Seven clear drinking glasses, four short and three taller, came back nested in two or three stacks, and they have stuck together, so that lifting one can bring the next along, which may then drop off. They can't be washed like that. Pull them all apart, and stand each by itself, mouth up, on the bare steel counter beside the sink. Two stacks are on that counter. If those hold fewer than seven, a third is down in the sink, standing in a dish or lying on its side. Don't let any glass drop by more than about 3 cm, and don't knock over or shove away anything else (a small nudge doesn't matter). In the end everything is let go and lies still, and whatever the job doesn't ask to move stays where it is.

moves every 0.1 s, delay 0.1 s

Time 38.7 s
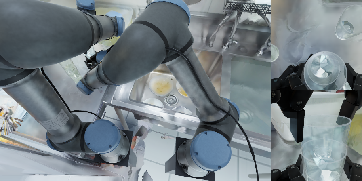C559 R415670425436514576577500564063 L416660423467594511532500595068

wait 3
L501499500
L501498500
L501493500
L501487500
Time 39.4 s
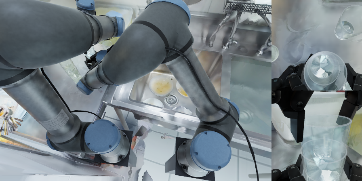C559 R415670425436515576577500564063 L416660423467594511532500595068

L500483500
R501502500 L500482501
L500484501
L500484501
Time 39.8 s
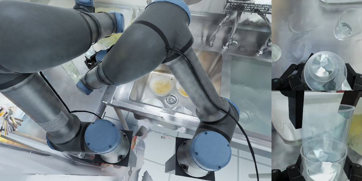C559 R415670425436515576577500564063 L417654422468594511532500595067

L500483500
L499484500
R500500500500500500518 L499484500
R500500500500500500518 L499484501
